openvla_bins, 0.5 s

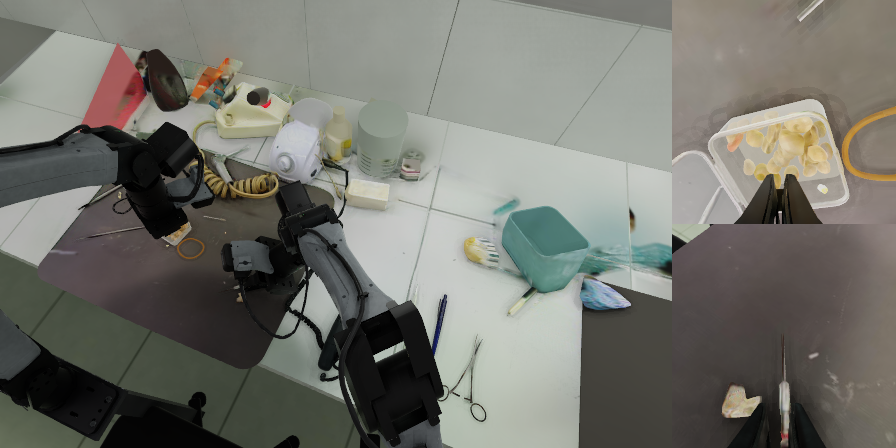R -167 112 741, -75 48 45, -28 -85 45, 13. L -331 4 778, -17 40 90, 61 76 -23, 6. Camera 720, 0 -48 -88

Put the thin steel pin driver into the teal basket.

128 129 129 128 129 127 0 128 128 128 128 128 128 5
